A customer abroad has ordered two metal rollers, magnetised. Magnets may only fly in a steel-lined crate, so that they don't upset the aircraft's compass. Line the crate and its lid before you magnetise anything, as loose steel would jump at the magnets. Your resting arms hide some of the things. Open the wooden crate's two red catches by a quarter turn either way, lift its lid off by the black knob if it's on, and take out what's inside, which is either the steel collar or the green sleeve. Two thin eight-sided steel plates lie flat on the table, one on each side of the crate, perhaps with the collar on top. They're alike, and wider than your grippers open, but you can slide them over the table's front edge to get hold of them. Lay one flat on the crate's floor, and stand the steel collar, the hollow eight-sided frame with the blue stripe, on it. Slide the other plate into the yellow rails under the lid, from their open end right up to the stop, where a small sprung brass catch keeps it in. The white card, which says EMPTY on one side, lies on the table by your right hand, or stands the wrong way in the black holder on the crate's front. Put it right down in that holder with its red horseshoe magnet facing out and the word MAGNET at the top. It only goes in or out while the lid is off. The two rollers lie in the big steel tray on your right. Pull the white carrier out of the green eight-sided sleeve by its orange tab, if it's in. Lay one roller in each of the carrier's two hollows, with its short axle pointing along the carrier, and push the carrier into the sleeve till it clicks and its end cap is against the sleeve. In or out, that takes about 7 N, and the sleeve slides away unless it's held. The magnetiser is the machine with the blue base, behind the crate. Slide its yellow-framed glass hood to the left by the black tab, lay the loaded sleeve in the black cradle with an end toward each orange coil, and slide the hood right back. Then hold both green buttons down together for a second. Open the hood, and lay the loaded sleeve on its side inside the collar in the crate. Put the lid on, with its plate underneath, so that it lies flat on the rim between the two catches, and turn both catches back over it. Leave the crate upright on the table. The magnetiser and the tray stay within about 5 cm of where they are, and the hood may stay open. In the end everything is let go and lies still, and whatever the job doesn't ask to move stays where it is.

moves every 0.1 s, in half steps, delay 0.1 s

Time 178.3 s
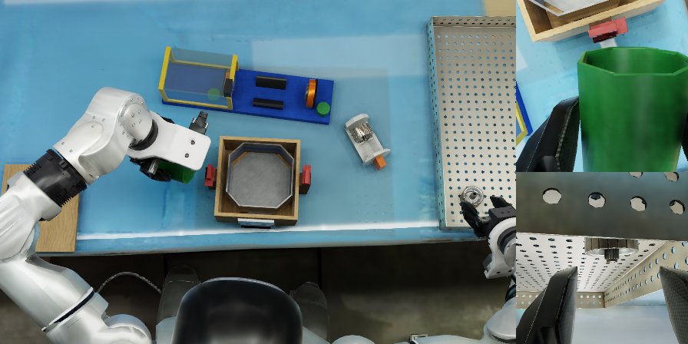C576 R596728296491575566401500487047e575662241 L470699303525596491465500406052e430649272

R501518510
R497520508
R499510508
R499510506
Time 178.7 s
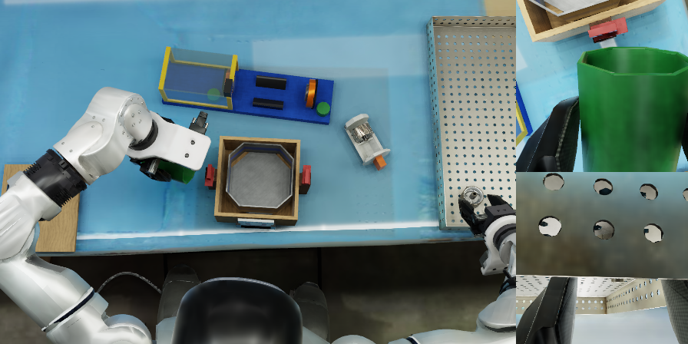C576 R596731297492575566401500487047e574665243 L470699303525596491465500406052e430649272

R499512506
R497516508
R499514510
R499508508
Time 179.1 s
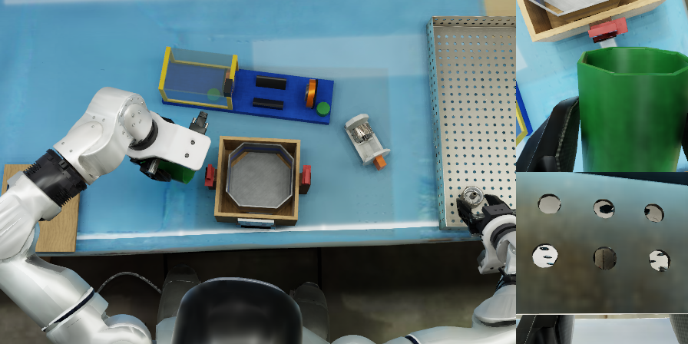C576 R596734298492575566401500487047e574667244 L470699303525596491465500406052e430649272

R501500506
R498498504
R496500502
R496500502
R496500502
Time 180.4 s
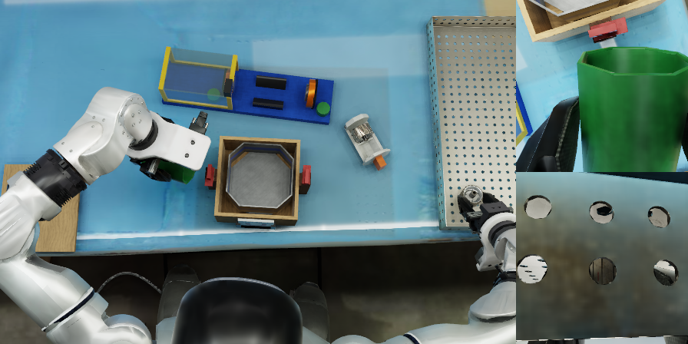C576 R595734299491574566401500487035e574669245 L470699303525596491465500406052e430649272

hold
hold
hold
R502472500
R502442500
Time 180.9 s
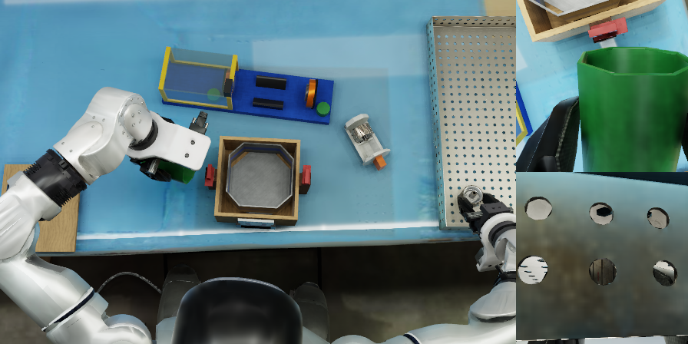C576 R596734299491574567401500487035e574668245 L470699303525596491465500406052e430649272

R494434499498502502490
R485448495493504507490
R478468498490512515490
R474478503488520521490
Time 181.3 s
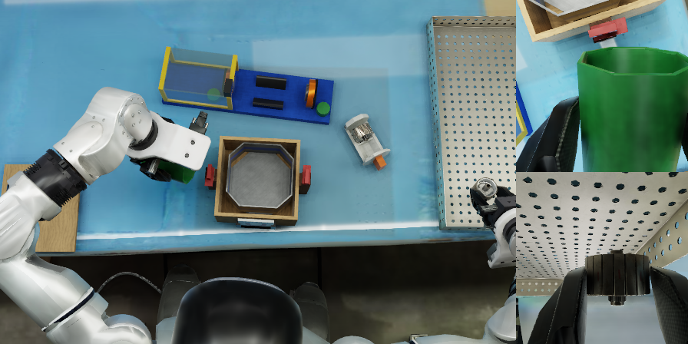C576 R596721299492574567400497492035e575659241 L470699303525596491465500406052e430649272

R469488507489526527490
R467488513491528531490
R467490513491530531490
R468488517491530531490
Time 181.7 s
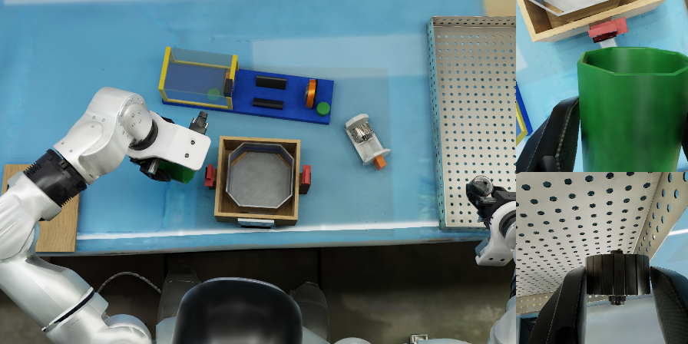C576 R593719300493578563402483511035e574656240 L470699303525596491465500406052e430649272

R464486518491530533490
R464488518491530531490
R464486520491532531490
R462486522491530531490
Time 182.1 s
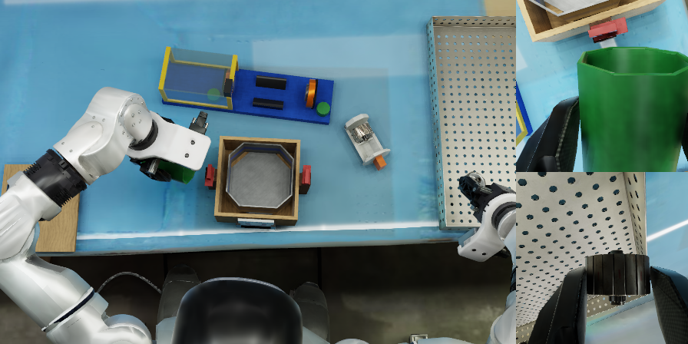C576 R589718301492580559410469530035e574655241 L470699303525596491465500406052e430649272

R462484524493530531490
R462484524493530531490
R462484524493532531490
R460484524493532531490
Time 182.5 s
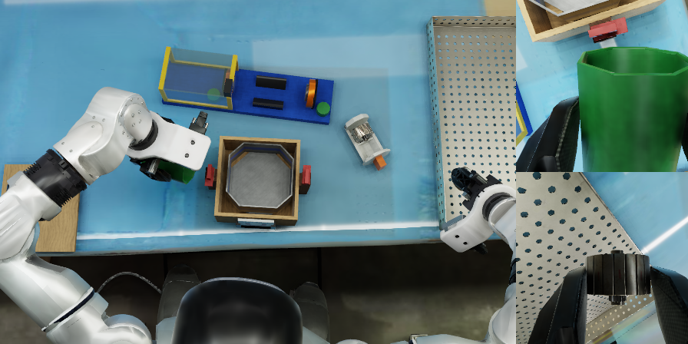C576 R585717303491583556424458550035e574655243 L470699303525596491465500406052e430649272

R460484524495532531490
R461484526495532531490
R457484527495530529490
R457486527495530529490
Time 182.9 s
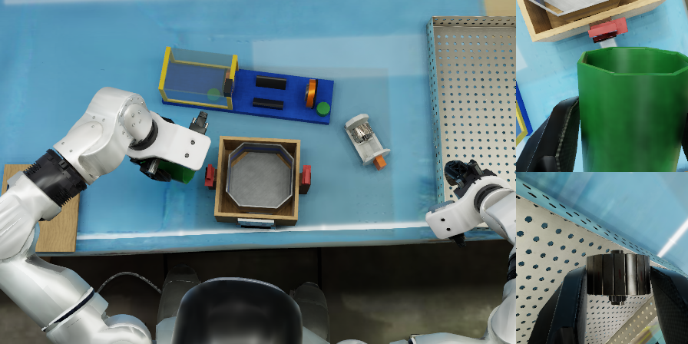C576 R581716304490585552444452568035e573655244 L470699303525596491465500406052e430649272

R457486527495532529490
R459486526493534529490
R457486527493534529490
R457488527493532529490
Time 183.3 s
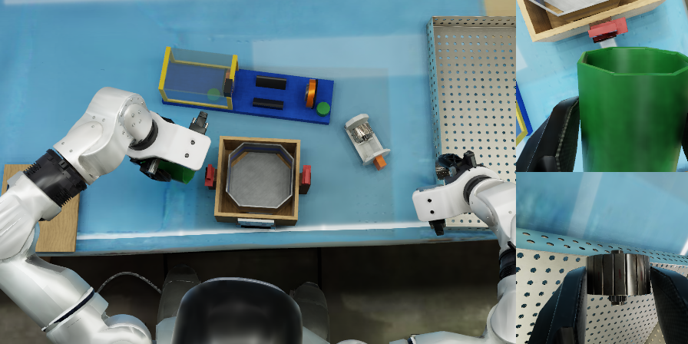C576 R577716306489586549468450581035e573655244 L470699303525596491465500406052e430649272

R457488527495532527490
R457488527495532527490
R456488525493534527490
R456490523493534527490
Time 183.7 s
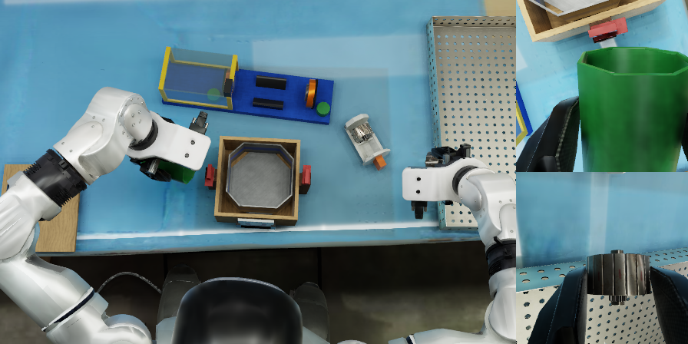C576 R572716309488588546498453588035e573655246 L470699303525596491465500406052e430649272

R458490522493534525490
R458492522493534525490
R458492524493534525490
R458492524493534525490
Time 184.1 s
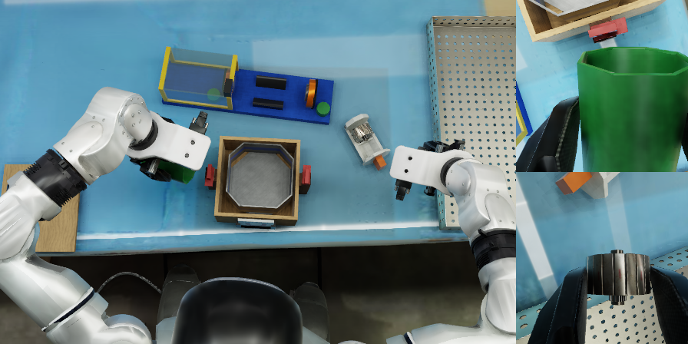C576 R567716311487589543525461588035e572655249 L470699303525596491465500406052e430649272

R458490524492534523490
R458492522492534523490e492510523
R458492522494534521490e490512523
R458490524494534521490
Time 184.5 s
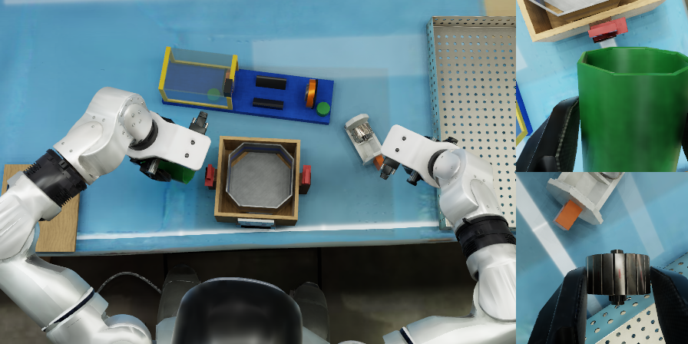C576 R564718313486591540547470583035e570656253 L470699303525596491465500406052e430649272

R459488526494534521490
R462492524492536521490
R465492526494538521490
R463492526494538521490
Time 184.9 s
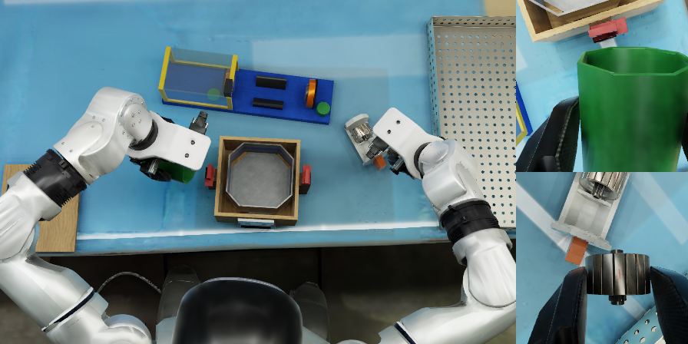C576 R559719315485592537568482571035e568658257 L470699303525596491465500406052e430649272

R472488521497522514490
R474490517497520512490
R474490519499520512490
R468490519497520514490
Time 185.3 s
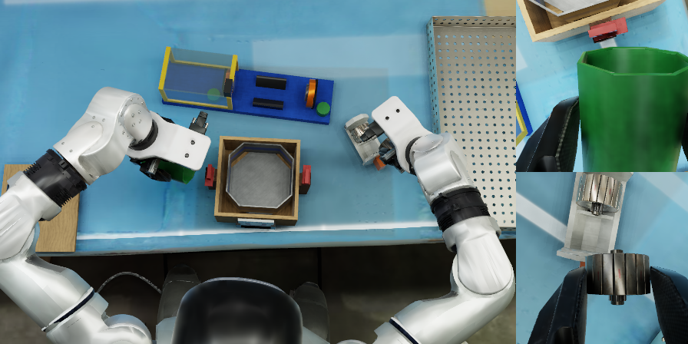C576 R555720317485592535582492556035e565659261 L470699303525596491465500406052e430649272

R472490519497520512490
R474492517497520512490
R472492517497520514490
R475490515499514512490
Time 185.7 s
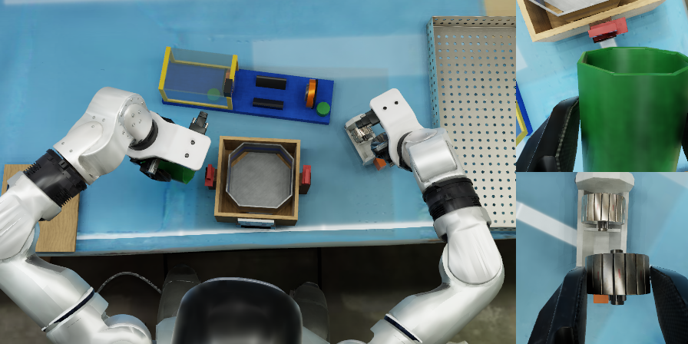C576 R553720319484593534590499544035e563660264 L470699303525596491465500406052e430649272

R479490512501506508490
R483488512
R483488510
R483488510
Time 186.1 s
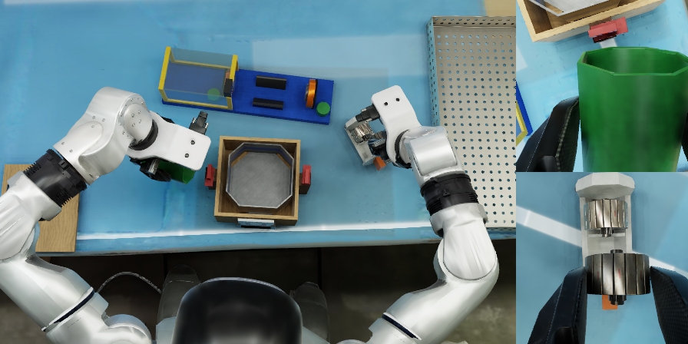C576 R552721319484593533592502540035e562661265 L470699303525596491465500406052e430649272

R483488510504496502490
R487490507
R491492507
R492494505
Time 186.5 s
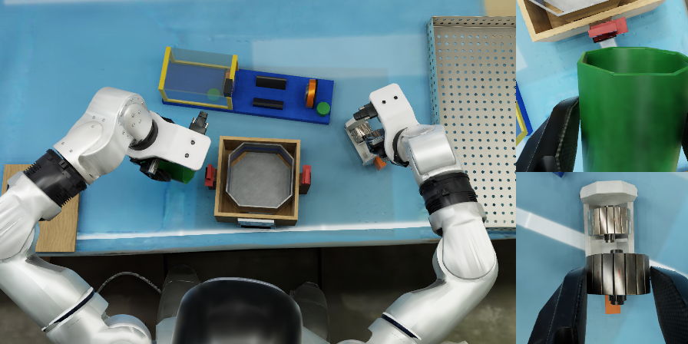C576 R551720320483592534591502541035e562661265 L470699303525596491465500406052e430649272

R496496502
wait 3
R500514502
R498528504500496500490
R499540506
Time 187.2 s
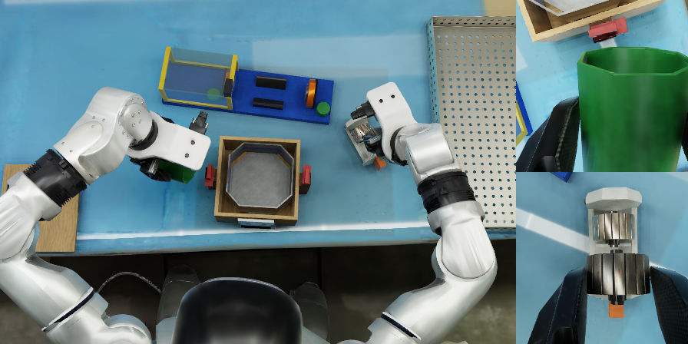C576 R549720321482592534591502542035e561661266 L470699303525596491465500406052e430649272

R507542505
R508536503
R508530501500500498490
R508524499
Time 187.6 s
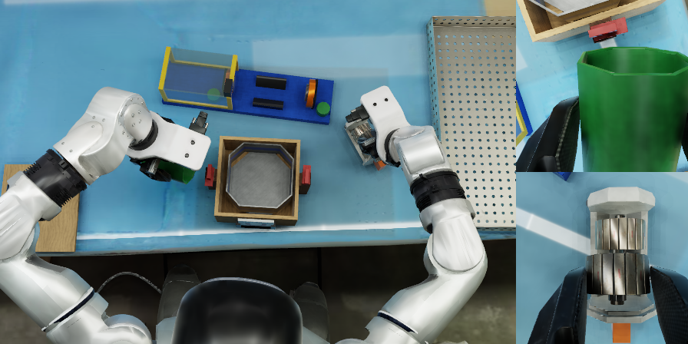C576 R549726322480592535590503543035e560665267 L470699303525596491465500406052e430649272

R508524499
R506520499
R506520499
R508520497
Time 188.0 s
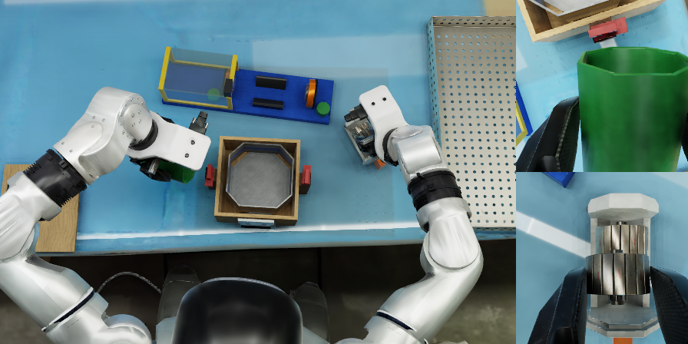C576 R548727323479591536590503544035e559666268 L470699303525596491465500406052e430649272

R508522495496500496490
R507522491493500495490
R507522489493500495490
R510522483494500497490
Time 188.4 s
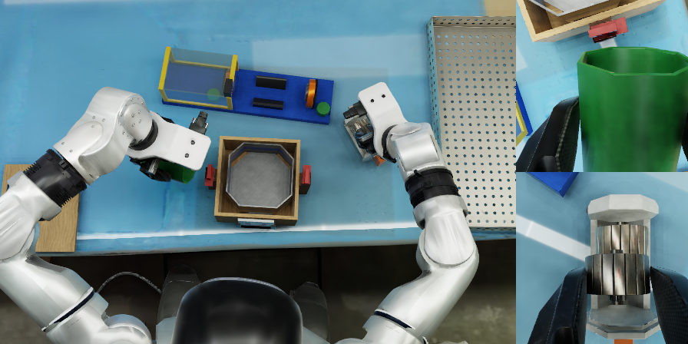C576 R548727325479590537590503544035e559666268 L470699303525596491465500406052e430649272

R512524479494500497490
R513526474494500497490
R515528472491502495490
R515526472492502497490
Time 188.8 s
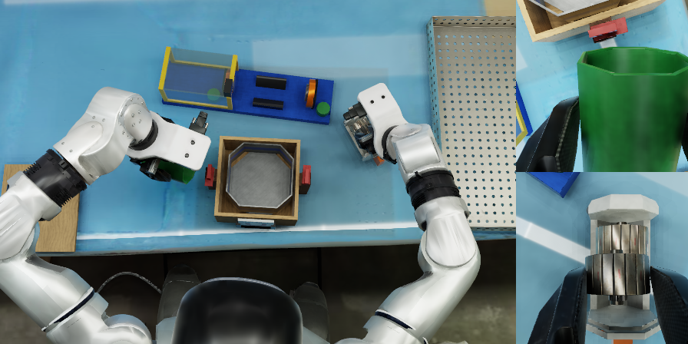C576 R548727325479590538589502545035e559667268 L470699303525596491465500406052e430649272

R515526474490504497490
R516526476490504497490
R516526476489504495490
R516526476489504495490
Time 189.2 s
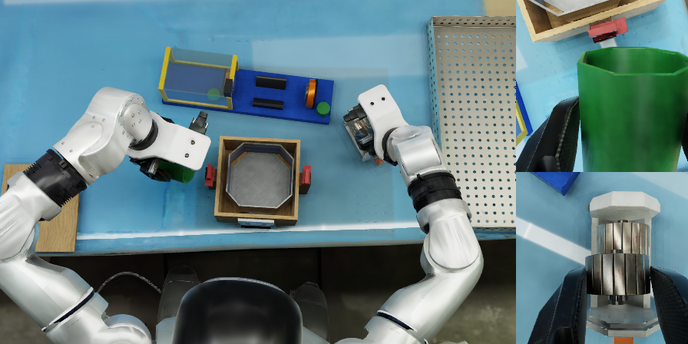C576 R548727324479590539589501546035e560667267 L470699303525596491465500406052e430649272

R516526476489504495490
R514526476489504495490
R514526476490504497490
R514518480488504497490
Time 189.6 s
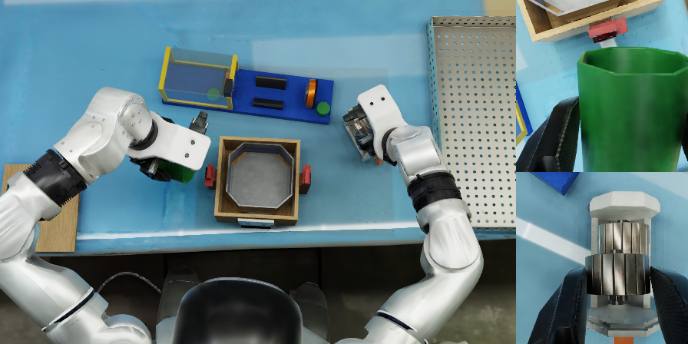C576 R548727324479590539589501546035e560666267 L470699303525596491465500406052e430649272

R510510485488504497490
R511506489489504495490
R510500495493502495490
R512502495
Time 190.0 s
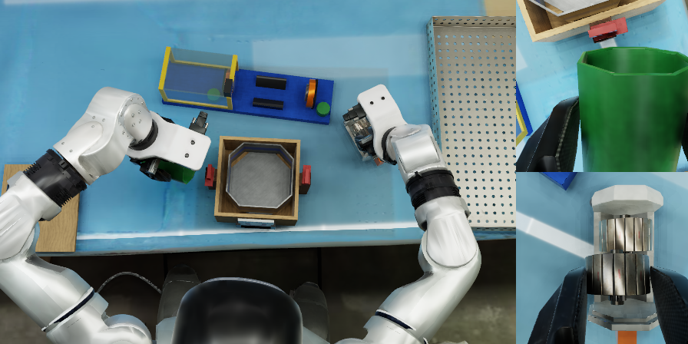C576 R548727323480591536590503544035e559666268 L470699303525596491465500406052e430649272

R512502495
R511504493
R513504491
R511506491
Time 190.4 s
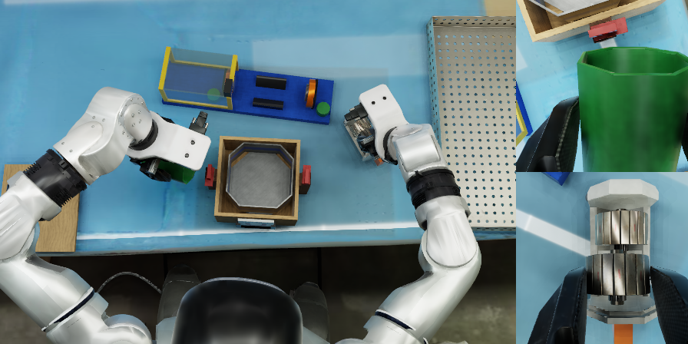C576 R549727323481592535590502544035e559666268 L470699303525596491465500406052e430649272

R509506493
R508506495
R508506495
R508506495
R508506495
R506506497
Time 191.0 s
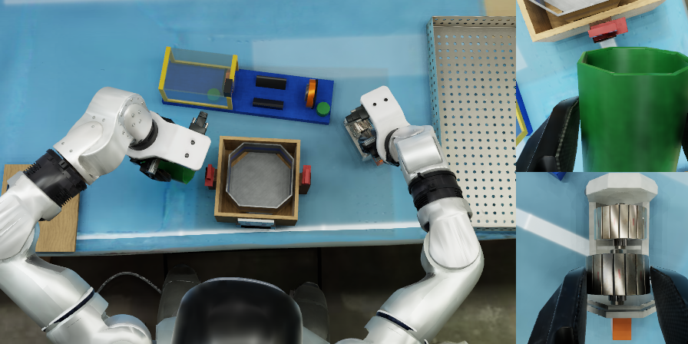C576 R549727322481592535590502544035e560666267 L470699303525596491465500406052e430649272

R504504498
R504502498
hold
hold
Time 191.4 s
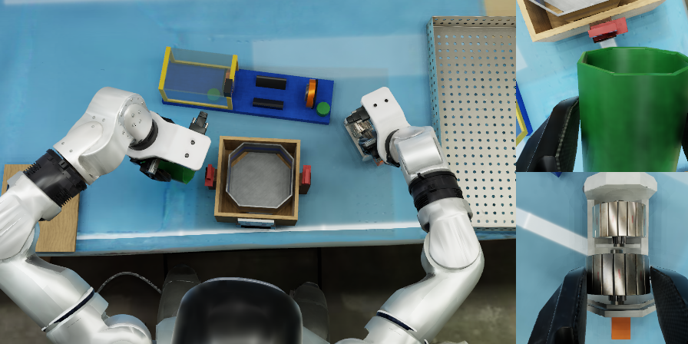C576 R550728322481592535590502544035e560666267 L470699303525596491465500406052e430649272

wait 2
R502500502
R502500504
R503502506
R501502506
R499504506
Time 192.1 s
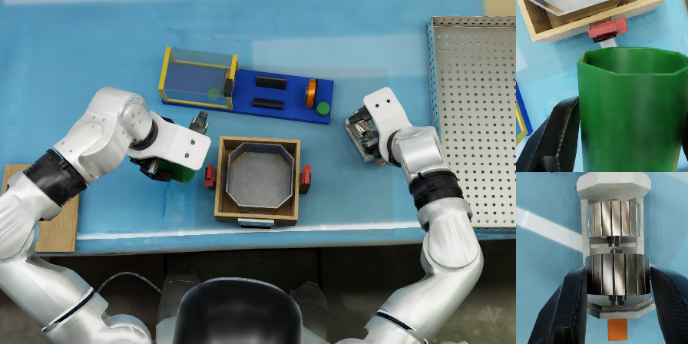C576 R551728322482592534590501544035e560666267 L470699303525596491465500406052e430649272

R498506504
R496510502
R496510502
R496512502
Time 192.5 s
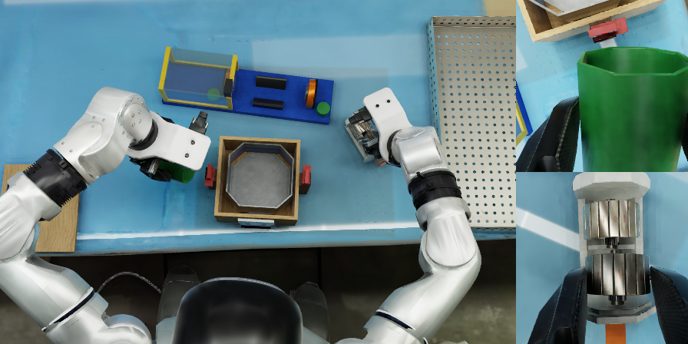C576 R551729322482592534590502544035e559667268 L470699303525596491465500406052e430649272

R496510502
R496506502
R498502504
R496500504
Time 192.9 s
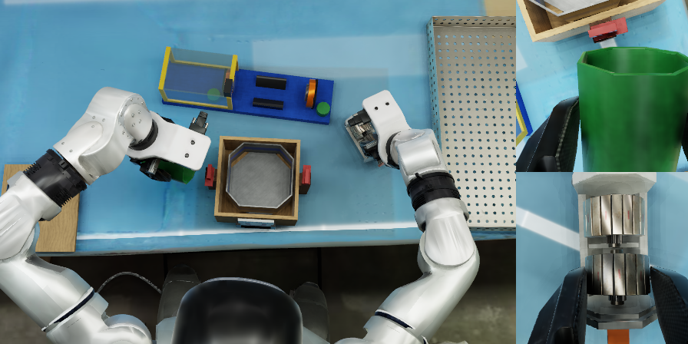C576 R551731322482592534590502544035e559668268 L470699303525596491465500406052e430649272

R496500504
R496500502
hold
hold
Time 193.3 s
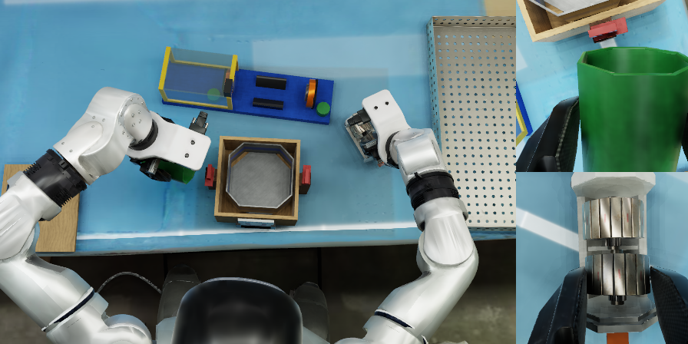C576 R551731322482592534590501544035e559668268 L470699303525596491465500406052e430649272

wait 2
R498500500500500502514
R498500500500500502510
R500500500500500500508
hold
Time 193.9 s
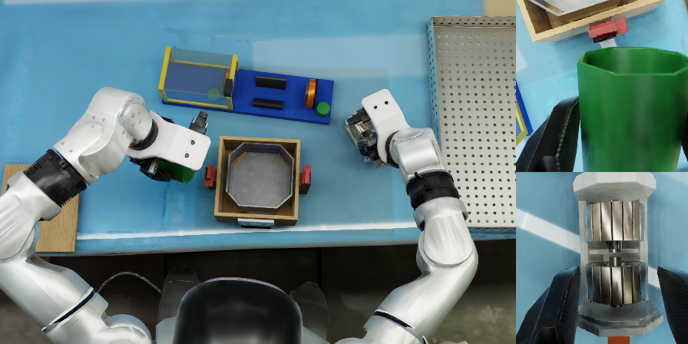C576 R550731323481592535590502544044e559668268 L470699303525596491465500406052e430649272

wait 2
R500500498
R500498500
R498476500
R498452500
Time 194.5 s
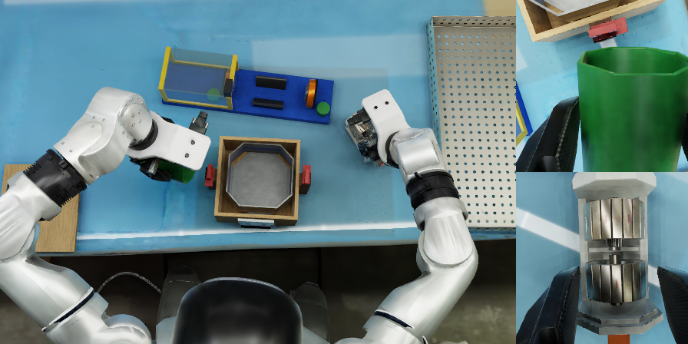C576 R551731322482592534590502544044e559667268 L470699303525596491465500406052e430649272

R501448492500498500494
R502458484498498502494
R504476477496498502487
R502486478496498502490
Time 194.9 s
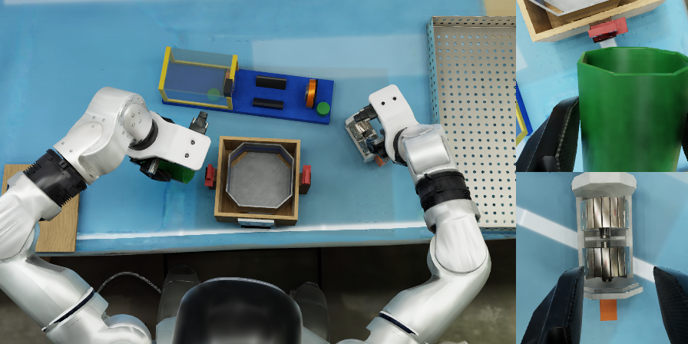C576 R553723320483593533590501544035e561663266 L470699303525596491465500406052e430649272

R502492480498498500495
R499492488
R499492492
R501492492500498502500
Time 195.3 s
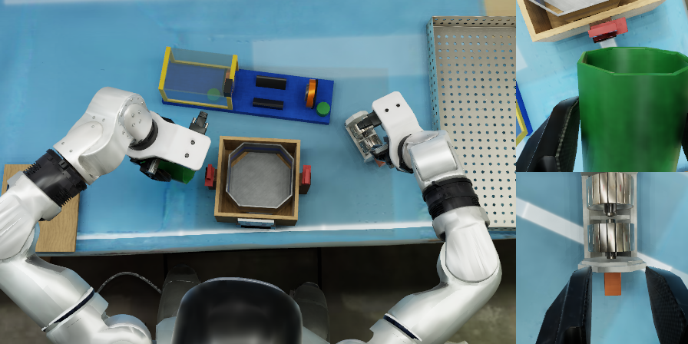C576 R553723317483593531589501545030e564661263 L470699303525596491465500406052e430649272

R503492490
R505494487
R503496488500498500500
R499498492
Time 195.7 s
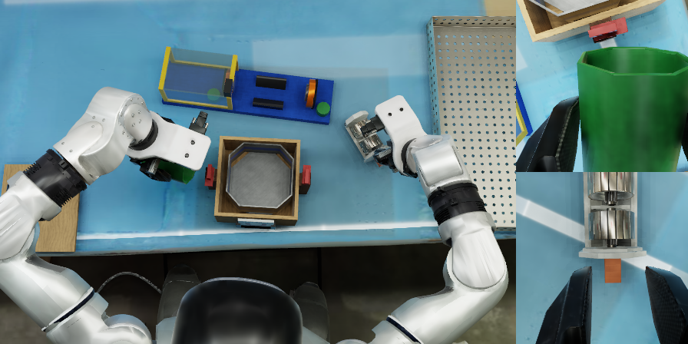C576 R554722315483593531589502545030e565661262 L470699303525596491465500406052e430649272

R498498496
hold
hold
hold
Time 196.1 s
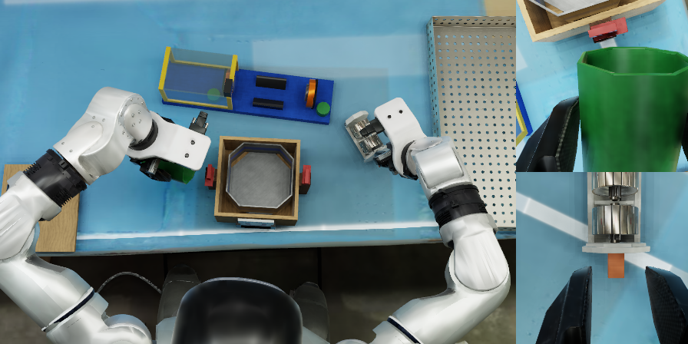C576 R554722314482594531589502546030e565660262 L470699303525596491465500406052e430649272

hold
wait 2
R500516500494500499500
R500534498489500495500
R506544497485500492500
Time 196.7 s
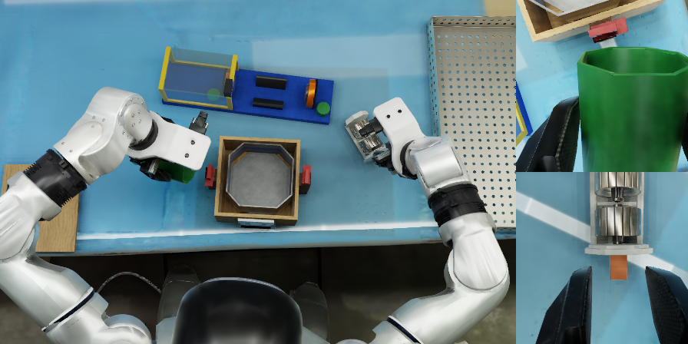C576 R553724315482594529589503546030e564661263 L470699303525596491465500406052e430649272

R512542495485502490500
R512534497487502491500
R512522497493502493500
R510518497493502493500
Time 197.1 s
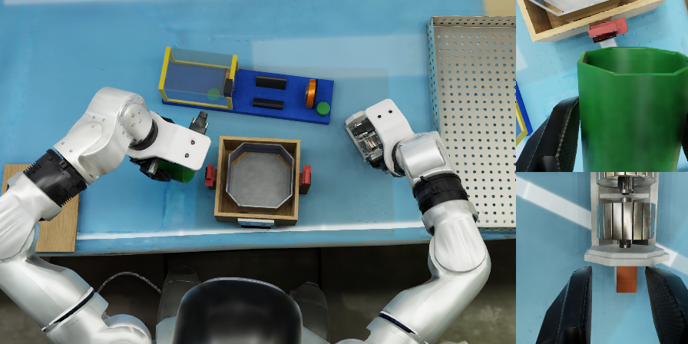C576 R553729314485596522589503546030e561664267 L470699303525596491465500406052e430649272

R508520495493500495500
R510522495493500493500
R510522497493500493500
R506520497493500495500
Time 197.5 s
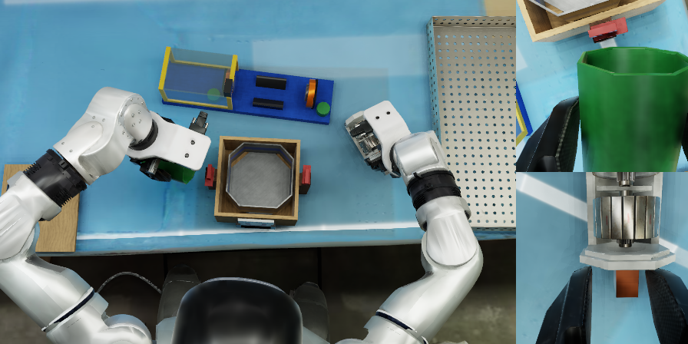C576 R553732314487597519589503545030e559666268 L470699303525596491465500406052e430649272

R508518497493500495500
R510512497495500494500
R510508499
R508504497
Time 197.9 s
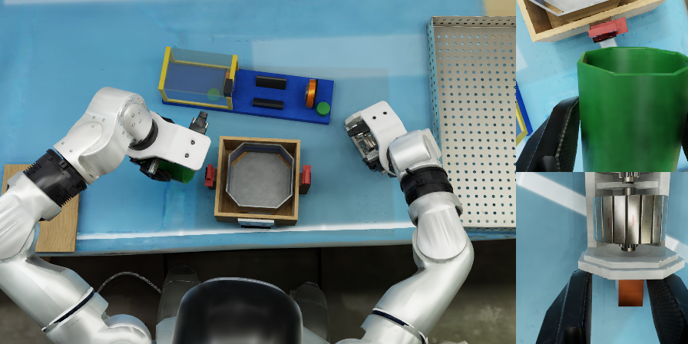C576 R553734314488598517589503545030e557667269 L470699303525596491465500406052e430649272

R506504497
R506504497
R506504497
R506502497
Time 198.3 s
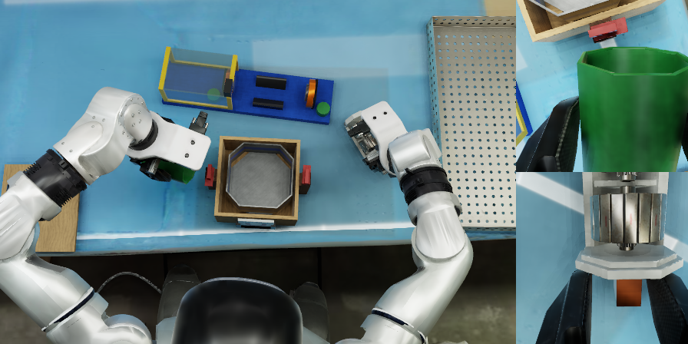C576 R554734314489598517589502545030e557667270 L470699303525596491465500406052e430649272

hold
hold
R500500500500500500469
R500500500500500500469
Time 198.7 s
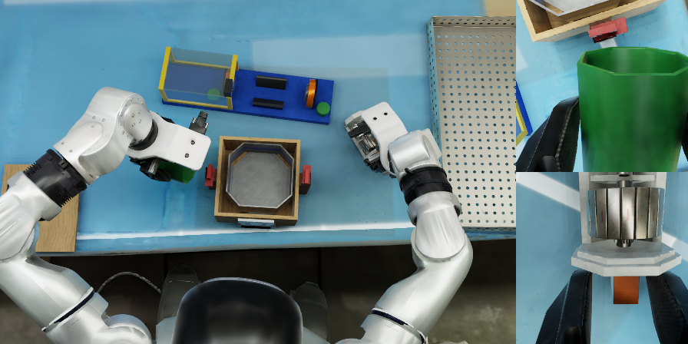C576 R554734314490598516589502545023e557667270 L470699303525596491465500406052e430649272

R500500500500500500484
R500500500500500502489
R500500500500500502489
R500500500500500500489
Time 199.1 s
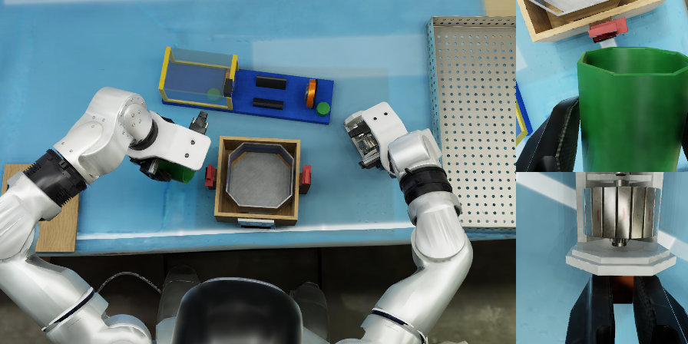C576 R554734314490598516589502545012e557667270 L470699303525596491465500406052e430649272

hold
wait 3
R500478500 L521500510514498495490
R500456500 L542500520527494489490
R492436501502494502490 L557498524537490484490
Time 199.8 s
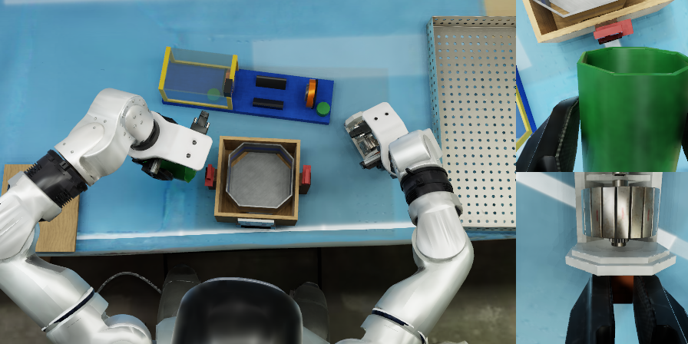C576 R555732313490598516589502545012e557666269 L472700305527596495465505406052e430649272

R486430499502490502490 L559498526538490482490
R473428493500482502490 L553498523539490484490
R467426487500474502490 L546500521537490486490
R475450491500480500490 L531500511525496491490
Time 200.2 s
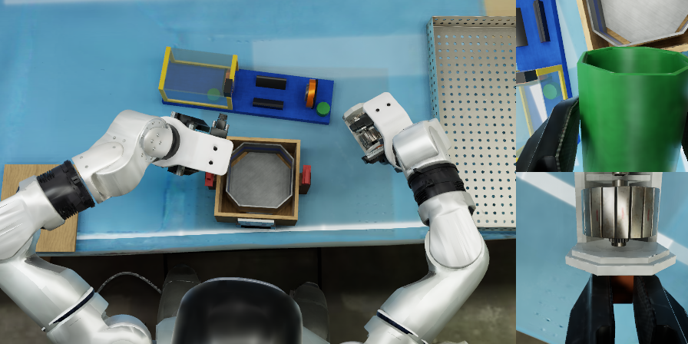C576 R552720313488598516586502551012e559658268 L481700309536591520473530409052e430649272

R475452489500478500490 L525500509525496491490
R469442489502474502490 L523498510529496491490
R471446493504476502490 L517500508525496493490
R469452491502474500490 L515498506527498493490
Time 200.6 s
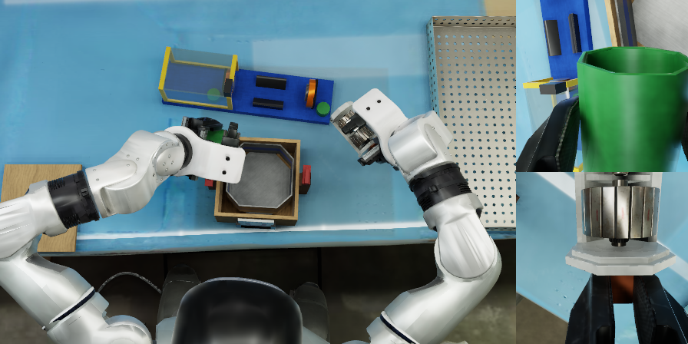C576 R548711311485598514578503562012e559652266 L486700311540585535477546414052e430650272

R463450488502468500490 L515498510535498492490
R456450486502462502490 L517498508541498492490
R454462485502460502490 L517496510544496493490
R450478483502458502490 L519494510544496493490
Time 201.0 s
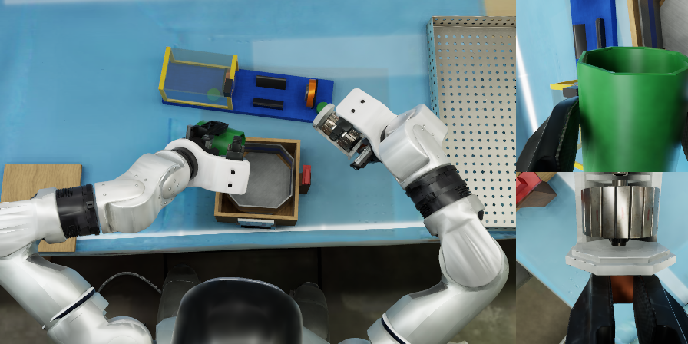C576 R541703308482598511565503576012e559647264 L489700312542574552481563425052e430652273

R448488483504456502490 L519494512545496491490
R448494485504458504490 L517494510543496491490
R451494489506462503490 L517492510543498491490
R465492496506474501490 L511490509532498495490
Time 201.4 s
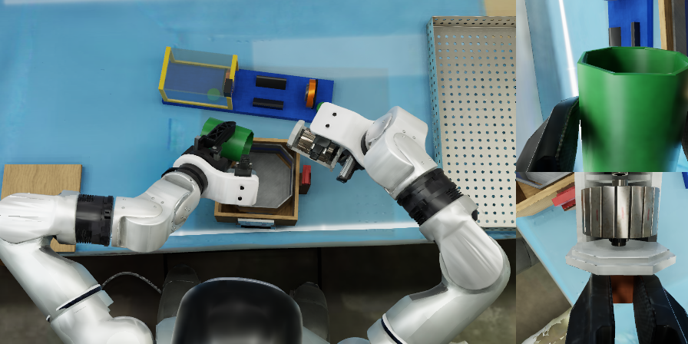C576 R534702305479598506546504589012e558646264 L492701314544557569486580442052e432657276

R468490503504484502490 L511490509534498494490
R467490512504490502490 L513492509538498494490
R473490511504494504490 L511492505528500495490
R485488510504498504490 L509490507532498495490
